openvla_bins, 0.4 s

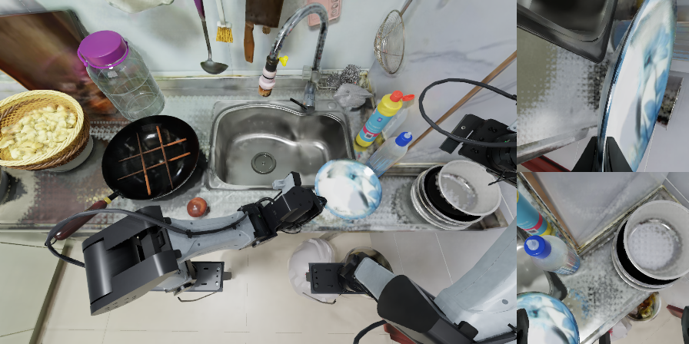R 412 -34 419, 36 -6 93, 79 55 -27, 98. L 177 83 623, 78 -15 61, 42 -58 -69, 6. Camera 709, -2 -42 -91

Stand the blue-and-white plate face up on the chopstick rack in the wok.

128 128 128 128 128 128 255 85 109 131 129 120 105 0
